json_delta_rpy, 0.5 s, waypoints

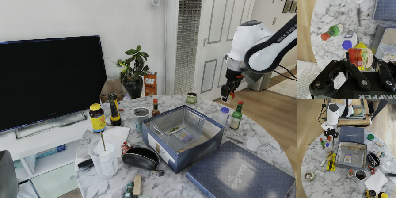R 490 -174 232, 12 -21 -97, 11 97 -20, 52. Camera 252 595 587, 65 -61 -45, -69 -72 -2

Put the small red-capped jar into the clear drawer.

{"arm": {"position": {"x": 156.6, "y": 117.2, "z": -38.5}, "rotation": {"roll": -6.9, "pitch": 8.1, "yaw": -6.6}, "grip": 0.14}}
